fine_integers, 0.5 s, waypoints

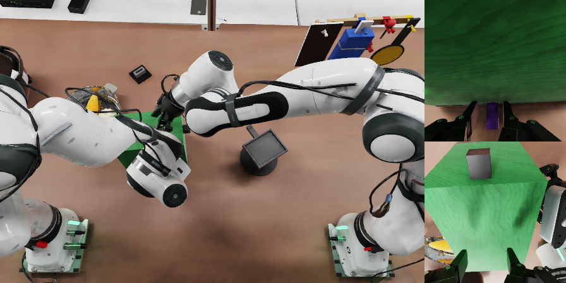R 309 184 243, -6 58 -82, -99 -11 -1, 57. L 220 202 35, 50 32 -81, 12 -95 -30, 37. Camera -151 -7 1105, 42 0 -91, 2 -100 1
30932,18399,24336,-19785,17729,6256,5654,21992,20203,3527,-27114,-472,-7570,3670

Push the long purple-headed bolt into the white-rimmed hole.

30842,18297,30525,-19968,17765,6306,5638,19761,19351,5181,-27248,-429,-7371,3759
